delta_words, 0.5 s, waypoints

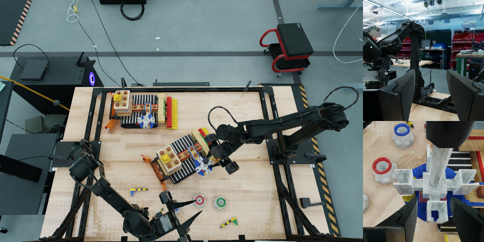R 122 887 234, -59 72 -37, -52 1 85, 33. L 49 736 51, 88 -22 43, 44 1 -90, 33. Camera 1016, 0 90 43, 100 0 0

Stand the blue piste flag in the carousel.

R right 27 up 32 away 18 tipaway 0 open 1 L tipaway 0 open 1
